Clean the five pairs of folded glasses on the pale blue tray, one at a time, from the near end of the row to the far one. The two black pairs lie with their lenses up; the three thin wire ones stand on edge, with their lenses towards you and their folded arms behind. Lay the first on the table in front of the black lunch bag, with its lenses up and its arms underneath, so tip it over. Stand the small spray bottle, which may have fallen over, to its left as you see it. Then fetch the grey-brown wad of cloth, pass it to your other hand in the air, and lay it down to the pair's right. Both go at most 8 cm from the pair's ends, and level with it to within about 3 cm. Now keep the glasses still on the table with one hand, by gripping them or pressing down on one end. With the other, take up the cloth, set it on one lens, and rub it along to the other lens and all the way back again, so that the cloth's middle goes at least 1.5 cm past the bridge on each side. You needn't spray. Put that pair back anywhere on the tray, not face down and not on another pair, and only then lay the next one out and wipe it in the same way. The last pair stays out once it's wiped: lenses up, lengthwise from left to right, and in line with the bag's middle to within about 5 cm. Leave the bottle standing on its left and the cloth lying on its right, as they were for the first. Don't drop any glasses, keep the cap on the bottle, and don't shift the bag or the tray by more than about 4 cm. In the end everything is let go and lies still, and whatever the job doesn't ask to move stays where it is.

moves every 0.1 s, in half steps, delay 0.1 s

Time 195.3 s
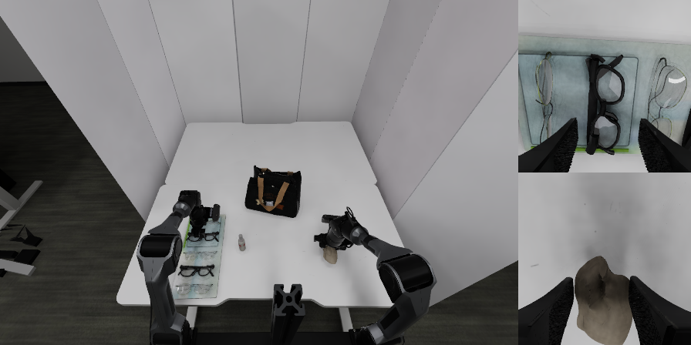C546 R568724361501599515599502484050 L436717380502600496506496400054

hold
hold
hold
L513526502500502500515
L522546503500504500515
L525556506502504499508
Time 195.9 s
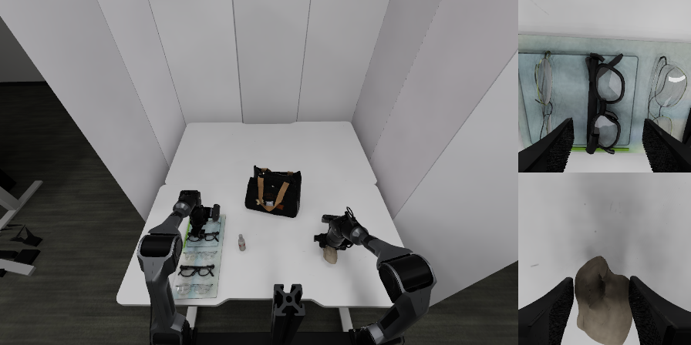C546 R568724361501599515599502484050 L436720380501600495505495400068

L522542507
L515536505
L510532505
L510534503
L510532503
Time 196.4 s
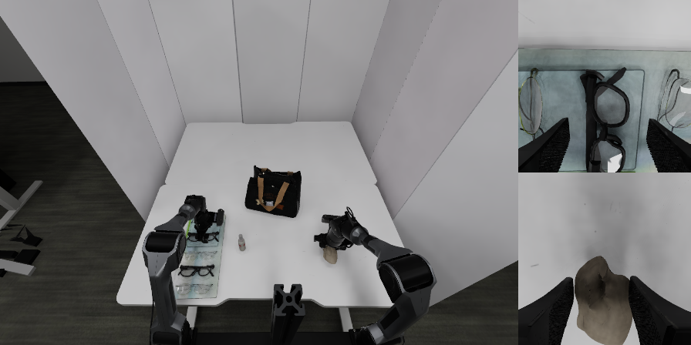C546 R568724361501599515599502484050 L438728380501600495503495400069

L510526503502500499500
L509524501
L507522502
L507522502
L507520502
